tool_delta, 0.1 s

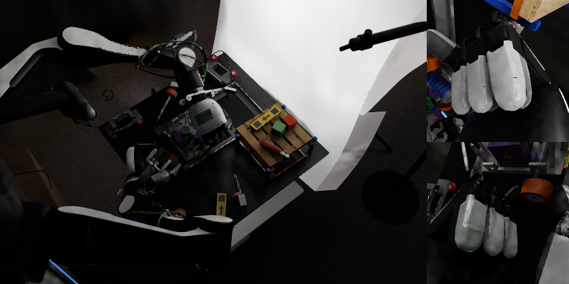R -120 1113 593, 64 70 33, 57 -14 -81, 32, tips 36 100 70, 38 43 75, 23 74 6, 39 72 -7, 54 70 -20. L -1 1112 684, -19 98 -7, 35 0 -94, 0, tips 37 -87 69, 35 -60 71, 19 -74 13, 34 -73 -1, 48 -73 -14. Camera 1142, 0 86 51, 100 0 0

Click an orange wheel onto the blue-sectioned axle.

R501497501500500500477t500500500i500500500 Lt500500500
